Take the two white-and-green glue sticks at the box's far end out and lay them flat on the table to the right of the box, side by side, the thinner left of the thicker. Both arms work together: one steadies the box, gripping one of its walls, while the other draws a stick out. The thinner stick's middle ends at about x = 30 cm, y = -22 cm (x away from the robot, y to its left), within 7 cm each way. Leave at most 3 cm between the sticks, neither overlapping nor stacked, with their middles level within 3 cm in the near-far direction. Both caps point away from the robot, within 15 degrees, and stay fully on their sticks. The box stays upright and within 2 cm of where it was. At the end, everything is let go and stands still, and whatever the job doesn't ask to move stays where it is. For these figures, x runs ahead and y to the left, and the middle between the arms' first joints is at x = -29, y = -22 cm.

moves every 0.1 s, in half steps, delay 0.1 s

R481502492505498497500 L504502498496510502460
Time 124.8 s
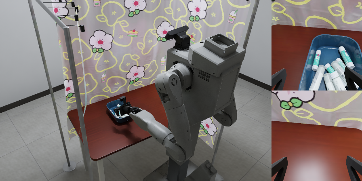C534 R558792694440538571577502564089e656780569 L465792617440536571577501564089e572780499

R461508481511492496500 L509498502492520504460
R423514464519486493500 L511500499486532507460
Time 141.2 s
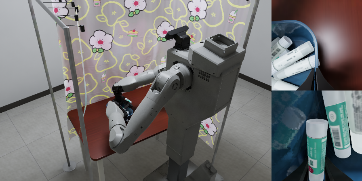C534 R465825659506599511436513424022e565743667 L480814613539583540550518415003e481754486

R503502497
hold
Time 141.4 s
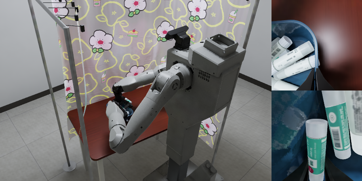C534 R465826659507599512437513424022e565743667 L480814613539583540550518415003e481754486

hold
hold
hold
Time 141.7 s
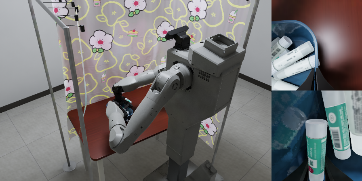C534 R465826658506599512436513424022e565743667 L480814613539583540550518415003e481754486

hold
hold
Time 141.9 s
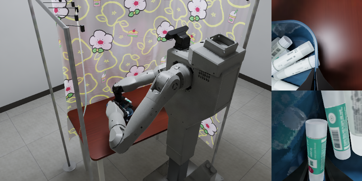C534 R465826658506599512436513424022e565743667 L480814613539583540550518415003e481754486

hold
R497484500
R496468502
R493434502
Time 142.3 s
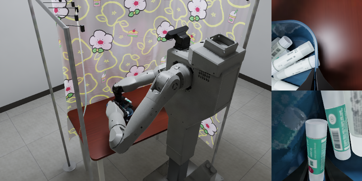C534 R465825658507599512437514424022e565743667 L480814613539583540550517415003e481754486

R488406505
R502396541503502503490
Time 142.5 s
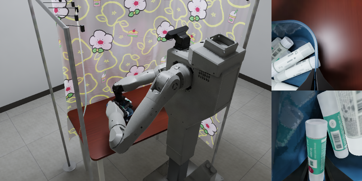C534 R466823656508599511437514423022e565743668 L480814613539583540550517415003e481754486

R522404571503506503490
R553444602504512501490e557452582
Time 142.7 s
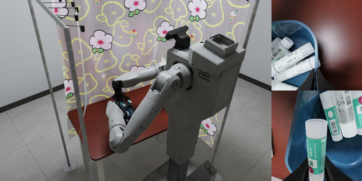C534 R465813656507599511437513423022e566739671 L480814613539583540550517415003e481754486

R572476623506516500490e571458580
R576490627506518500490
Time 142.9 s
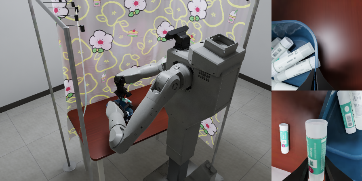C534 R471807666508599511434513426022e572735680 L480814613539583540550517415003e481754486

R572488620504520501490
R562520597502516501490
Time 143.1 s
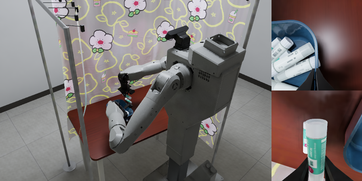C534 R479807678509599513430515431022e580733686 L480814613539583540550517415003e481754486

R551548582502514501490
R530570549502508501490
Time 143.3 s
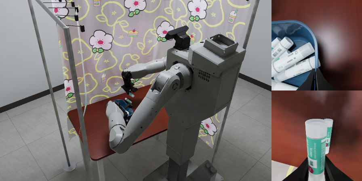C534 R485809687509599512426515435022e586733689 L480814613539583540550517415003e481754486

R515582520
R502564501
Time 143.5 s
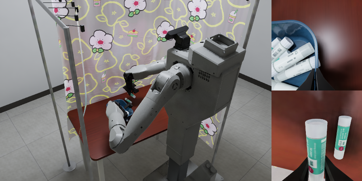C534 R487815692509599513424515437022e588735689 L480814613539583540550517415003e481754486

R494540495
R490520497
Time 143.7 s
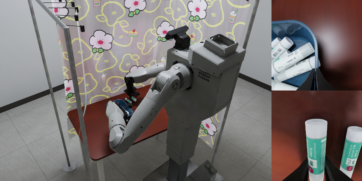C534 R490825691510599512424515437022e588738687 L480814613539583540550517415003e481754486

R488508505
R492502506
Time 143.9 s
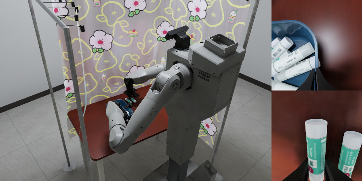C534 R489826690510599512424515436022e587739686 L480814613539583540550517415003e481754486

R495500506e498508493
R496500505e500508494
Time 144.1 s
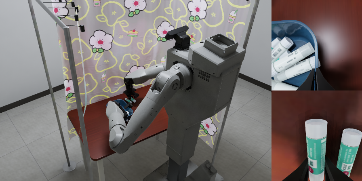C534 R488826691509599512424515436022e586739686 L480814613539583540550517415003e481754486

R499502504
R499500504
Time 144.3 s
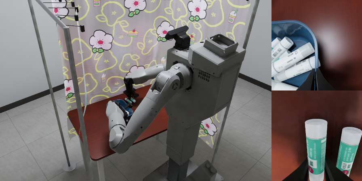C534 R488826691509599512424514437022e587740685 L480814613539583540550517415003e481754486

R499500504
hold
R499500504
R500500503500500500514 L500500500500500500520
